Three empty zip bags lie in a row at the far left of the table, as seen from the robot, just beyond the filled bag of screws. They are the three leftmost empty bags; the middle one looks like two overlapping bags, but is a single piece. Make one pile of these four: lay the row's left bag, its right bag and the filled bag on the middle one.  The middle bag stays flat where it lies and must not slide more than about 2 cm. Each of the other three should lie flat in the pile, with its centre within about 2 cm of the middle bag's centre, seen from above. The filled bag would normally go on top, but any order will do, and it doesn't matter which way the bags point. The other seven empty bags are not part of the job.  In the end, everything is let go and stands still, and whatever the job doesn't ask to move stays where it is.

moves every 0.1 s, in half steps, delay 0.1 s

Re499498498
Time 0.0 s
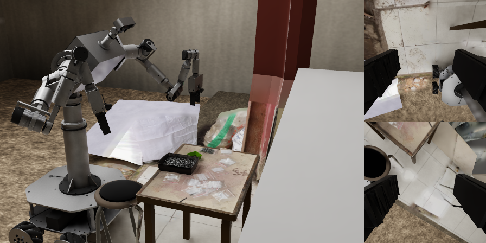C520 R429636584528596495531486406072e380619558 L522676804499600498463498407071e495659830

R504500501e495492498
R511498500503502501500e490484495
R515496499e487476492
R519494500503502501500e484468491
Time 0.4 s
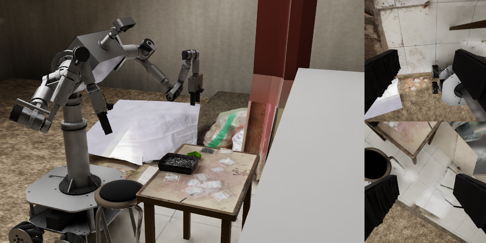C520 R431636585528596496531487406072e379618557 L522676804499600498463498407072e495659830

R527492499504504501500e482460492
R533496499505506502500e484450491
R540496500503506503500e488442491
R549496499503506501500e491432493
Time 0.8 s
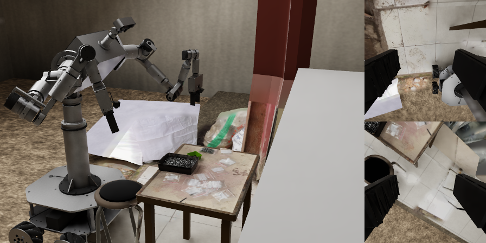C520 R437634585529596499528491404072e375610556 L522676804499600498463498407072e495659830

R559496498504508499500e496428495
R571496496503508497500e506426500
R578502497499508498500e518420504
R587508499499508498500e531418508
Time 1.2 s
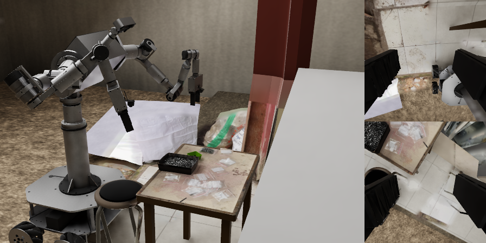C520 R454632584531595500520493402072e376593555 L522676804499600498463498407072e495659830

R594516502499506496500e541422515
R601520504498504494500e554426519
R610526509498504494500e566432525
R616536516497502492500e580440533
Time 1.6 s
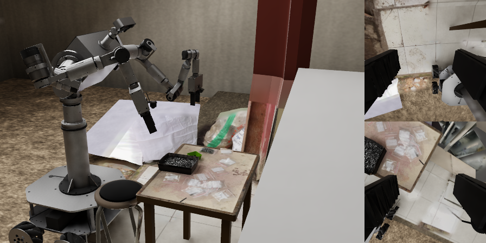C520 R477634585537593498515493401072e385577558 L522676804499600498463498407072e495659830

R614548523495498491500e586452537
R620552531496496489500e592464543
R617564543497496491500e601480549
R616572552498494488500e602496553
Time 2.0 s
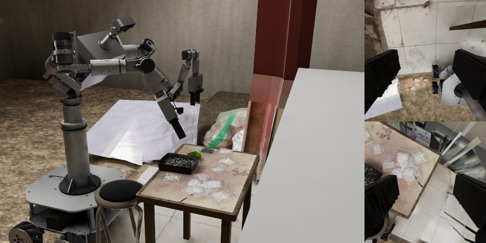C520 R505643590546589497514489402072e404567567 L522676804499600498463498407072e495659830

R607582561500490487500e599508556
R599590573500488487500e598522560
R586596584502488489500e593536562
R574600594505486490500e586548562
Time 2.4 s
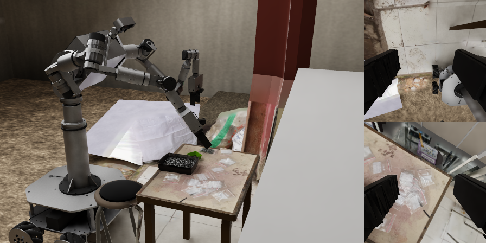C520 R530659604557582501520488403072e425570579 L522676804499600498463498407072e495659830

R561602597505486490500e578556563
R547602600507486489500e567560563
R534600605509486490500e558564560
R521594601510488492500e548566555
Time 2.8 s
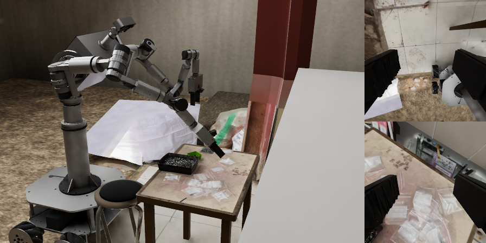C520 R544678626565575512528491404072e440581592 L522676804499600498463498407072e495659830

R510586598510488492500e537564550
R501576591509488495500e529560545
R495566580509490495500e521554539
R491558569509492497500e515546535
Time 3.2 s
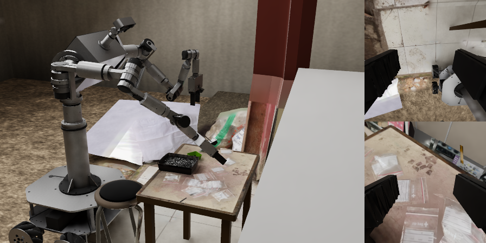C520 R547693643568571521534495406072e448593602 L522676804499600498463498407072e495659830

R490544555506492498500e509538526
R489532540504494499500e507524521
R491520527e504514511
R493510511e502506506
